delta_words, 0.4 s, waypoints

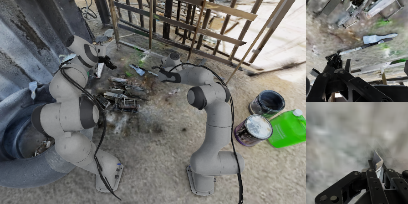R 65 1175 840, -19 97 16, -43 7 -90, 13. L -294 881 757, 40 87 30, -60 0 80, 88. Camera 1190, -2 89 46, 100 2 0

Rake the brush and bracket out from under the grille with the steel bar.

R right 1 up 6 near 14 ccw 2 tipleft 1 close 13 L right 0 tipaway 0
